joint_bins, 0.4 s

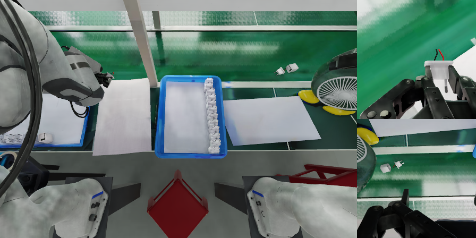R joints -5 -63 -7 -161 -3 127 -9, 347 -446 398, 48 0 -88, 2 100 2, 87. L joints -45 27 41 -135 -129 151 -36, 563 362 58, 60 -24 -76, -53 -83 -16, 28. Camera 84 1 725, 34 -1 -94, -1 -100 0

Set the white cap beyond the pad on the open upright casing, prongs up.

128 128 128 128 128 128 128 255 129 110 125 115 195 162 90 0
